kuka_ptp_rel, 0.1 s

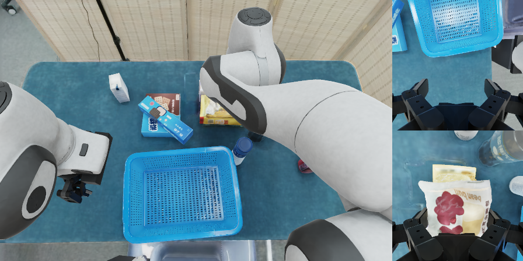R joints 9 29 6 -99 -4 127 56, 643 -86 158, -1 -1 -100, -99 -10 1, 80. L joints 1 -40 -1 -155 0 113 46, 325 250 298, -4 1 -100, -100 1 4, 85. Camera 239 3 854, 36 3 -93, 9 -100 1

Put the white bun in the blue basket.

R: PTP_REL {A1 0.15, A2 -0.27, A3 0.02, A4 -0.46, A5 -0.01, A6 0.20, A7 0.21}
R: GRIP(80.0)
